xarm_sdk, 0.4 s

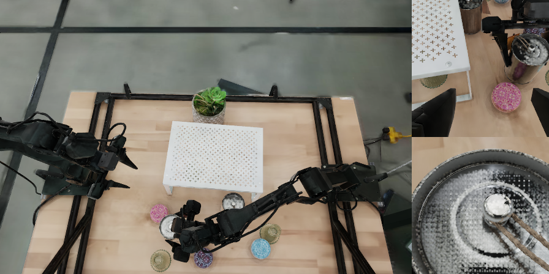R -177 130 73, 15 76 -64, 98 -20 0, 75. L -57 246 243, -19 -73 -66, -97 25 0, 56. Camera -305 20 1041, 43 1 -90, 2 -100 0
right.set_servo_cartesian([-176.6, 129.8, 73.3, 179.8, -50.5, 78.8])
right.set_gripper_position(800)
left.set_servo_cartesian([-57.3, 245.8, 243.1, 179.8, -48.9, -104.5])
left.set_gripper_position(592)

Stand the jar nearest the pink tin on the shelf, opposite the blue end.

right.set_servo_cartesian([-137.8, 122.4, 172.1, 180.5, -51.3, 80.8])
right.set_gripper_position(552)
left.set_servo_cartesian([-57.2, 245.7, 243.1, 179.8, -48.9, -104.5])
left.set_gripper_position(591)
